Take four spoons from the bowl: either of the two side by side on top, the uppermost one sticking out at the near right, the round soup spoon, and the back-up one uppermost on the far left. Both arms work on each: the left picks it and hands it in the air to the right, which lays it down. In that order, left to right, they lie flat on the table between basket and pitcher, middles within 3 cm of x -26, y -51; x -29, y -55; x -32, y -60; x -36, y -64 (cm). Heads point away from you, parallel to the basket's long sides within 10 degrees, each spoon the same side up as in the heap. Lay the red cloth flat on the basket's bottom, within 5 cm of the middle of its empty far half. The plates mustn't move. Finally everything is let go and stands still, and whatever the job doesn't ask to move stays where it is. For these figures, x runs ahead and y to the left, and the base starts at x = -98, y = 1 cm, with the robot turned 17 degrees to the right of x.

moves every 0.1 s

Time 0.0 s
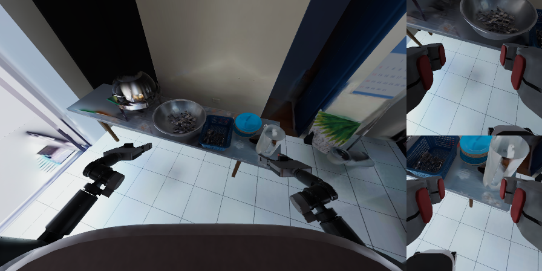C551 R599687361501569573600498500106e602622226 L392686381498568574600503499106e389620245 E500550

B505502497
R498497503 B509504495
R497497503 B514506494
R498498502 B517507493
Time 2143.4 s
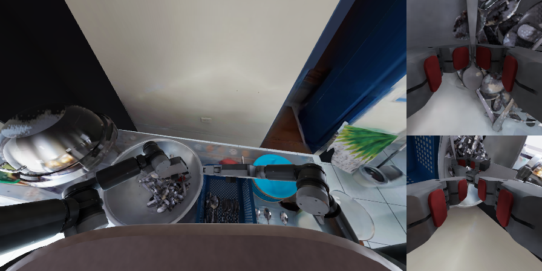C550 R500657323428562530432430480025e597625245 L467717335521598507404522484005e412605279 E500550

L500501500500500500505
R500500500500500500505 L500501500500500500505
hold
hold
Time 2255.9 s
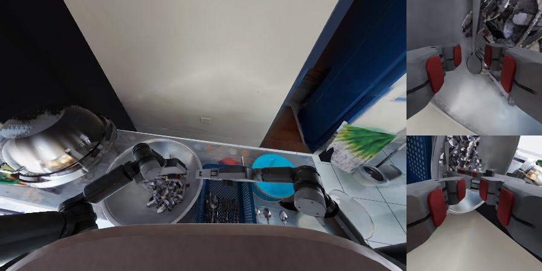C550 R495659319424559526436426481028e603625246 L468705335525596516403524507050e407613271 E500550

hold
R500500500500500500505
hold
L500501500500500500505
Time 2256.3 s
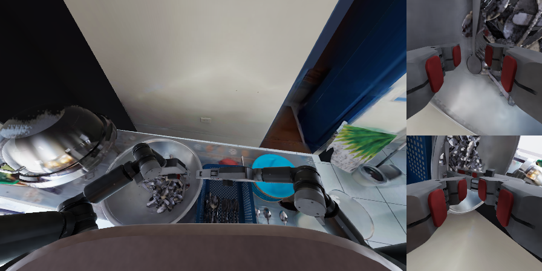C550 R495659319424559526436426481028e603625246 L468705335525596516403524507048e407613271 E500550

hold
hold
hold
hold
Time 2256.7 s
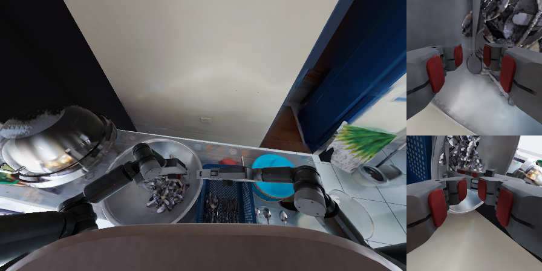C550 R495659319424559526436426481030e603625246 L468705335525596516403524507047e407613271 E500550

R499500500500500500506
hold
hold
R500501500500500500507
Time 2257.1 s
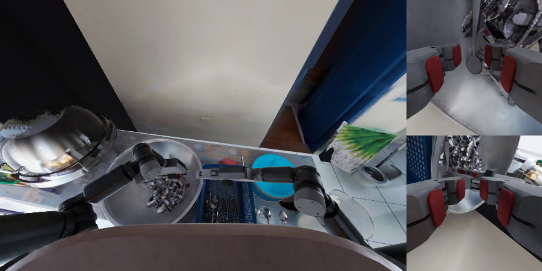C550 R495659319424559526436426481032e603625246 L468705335525596516403524507050e407613271 E500550

hold
hold
R500500500500500500505
hold
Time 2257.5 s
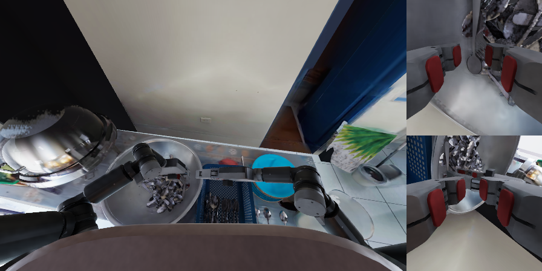C550 R495659319424559526436426481032e603625246 L468705335525596516403524507051e407613271 E500550

hold
R500501500500500500505 L500500500500500500505
hold
hold
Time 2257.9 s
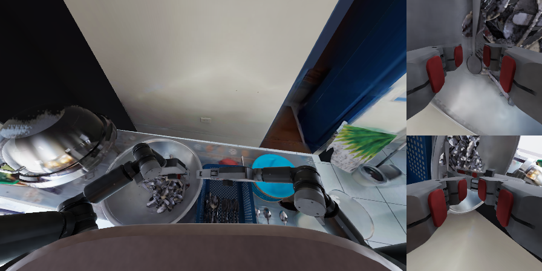C550 R495659319424559526436426481026e603625246 L468705335525596516403524507044e407613271 E500550

L500501500500500500505
hold
hold
L500500500500500500505
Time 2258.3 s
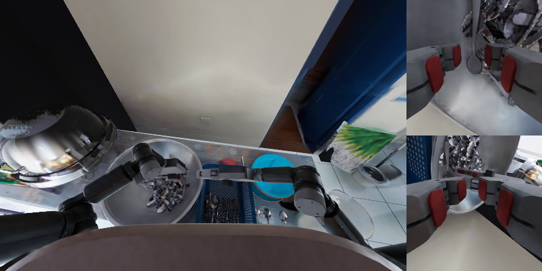C550 R495659319424559526436426481028e603625246 L468705335525596516403524507050e407613271 E500550

R500500500500500500505
hold
L500501500500500500505
R500501500500500500505
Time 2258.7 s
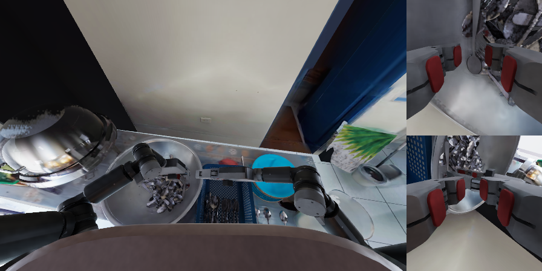C550 R495659319424559526436426481031e603625246 L468705335525596516403524507047e407613271 E500550

hold
L500503499499500500479
R500500500500500500505 L501505499499500499480
L501506499
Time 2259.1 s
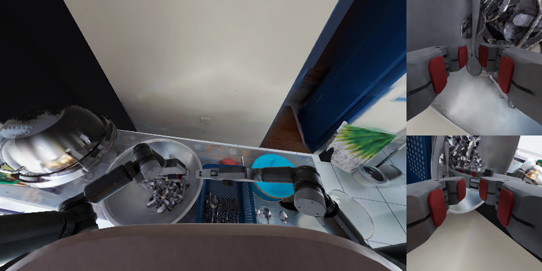C550 R495659319424559526436426481028e603625246 L469706335525596515403525507023e407613271 E500550

L501505499
R500500500500500500506 L500505499499500499500
L500505499
L500504500
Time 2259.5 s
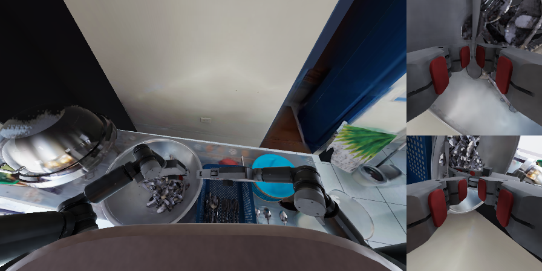C550 R495659319424559526436426481026e603625246 L469708334526595514404526507020e406613271 E500550

L501503500
L500503500499499500500
L501503500
L501503500
